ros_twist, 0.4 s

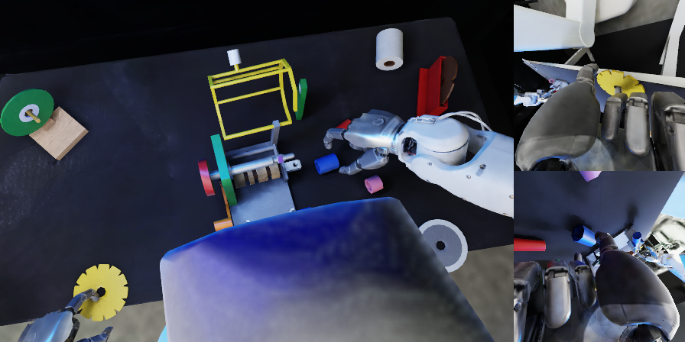R 382 -174 54, -11 32 -94, -95 -31 1, 49, tips -53 -65 203, -50 -126 203, -26 -75 100, -5 -78 94, 13 -85 83. L 113 376 17, 8 -41 -91, 89 44 -12, 60, tips -50 63 199, -51 134 200, -25 76 99, -4 78 94, 15 84 84. Camera 175 37 814, 25 -3 -97, -13 -99 0

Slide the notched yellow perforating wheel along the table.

right_twist: {linear: {x: 0.001, y: 0.004, z: -0.001}, angular: {x: 0.00, y: -0.01, z: -0.02}}
right_gripper: {position: 0.052}
right_thumb: {thumb_x: 0.000, thumb_y: 0.000, thumb_z: 0.000}
right_index: {index_x: 0.000, index_y: 0.000, index_z: 0.000}
right_middle: {middle_x: 0.000, middle_y: 0.000, middle_z: 0.000}
right_ring: {ring_x: 0.000, ring_y: 0.000, ring_z: 0.000}
right_little: {little_x: 0.000, little_y: 0.000, little_z: 0.000}
left_twist: {linear: {x: -0.024, y: 0.018, z: 0.000}, angular: {x: 0.00, y: 0.00, z: 0.01}}
left_gripper: {position: 0.062}
left_thumb: {thumb_x: 0.000, thumb_y: 0.000, thumb_z: 0.000}
left_index: {index_x: 0.000, index_y: 0.000, index_z: 0.000}
left_middle: {middle_x: 0.000, middle_y: 0.000, middle_z: 0.000}
left_ring: {ring_x: 0.000, ring_y: 0.000, ring_z: 0.000}
left_little: {little_x: 0.000, little_y: 0.000, little_z: 0.000}
